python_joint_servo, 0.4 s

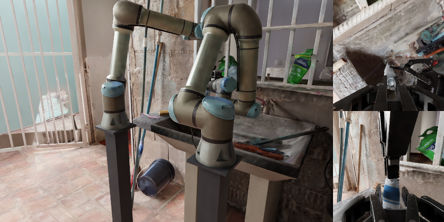R joints 87 -58 139 -243 -41 169, 497 6 176, 67 71 -21, 72 -69 -4, 48. L joints 47 -79 92 -105 -92 170, 502 10 225, 0 -4 -100, -53 -85 4, 17. Camera -718 -634 415, 75 60 -28, 62 -78 0
right.servo_j([1.511, -1.010, 2.434, -4.244, -0.717, 2.943])
right.gripper.move(0.048)
left.servo_j([0.827, -1.379, 1.613, -1.830, -1.600, 2.971])
left.gripper.move(0.017)

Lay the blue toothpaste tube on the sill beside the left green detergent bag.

right.servo_j([1.594, -1.021, 2.446, -4.280, -0.913, 2.999])
right.gripper.move(0.044)
left.gripper.move(0.000)
